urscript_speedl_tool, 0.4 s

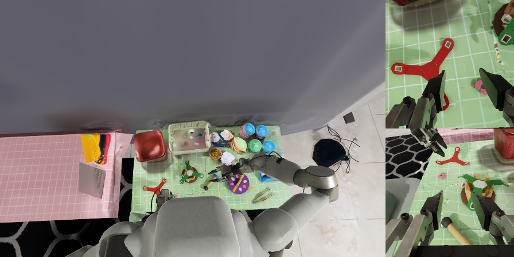R 79 1324 213, -85 50 -16, -11 13 98, 42. L -172 1398 138, -4 86 51, 100 5 -1, 45. Camera 1486, -1 93 36, 100 1 0

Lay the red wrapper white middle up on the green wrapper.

speedl(in_tool([0.031, -0.018, -0.046, 0.29, 0.44, -0.17]), a=5) # right
rq_move(150) # right
speedl(in_tool([-0.112, -0.035, -0.007, 0.28, 0.45, -0.43]), a=5) # left
rq_move(140) # left
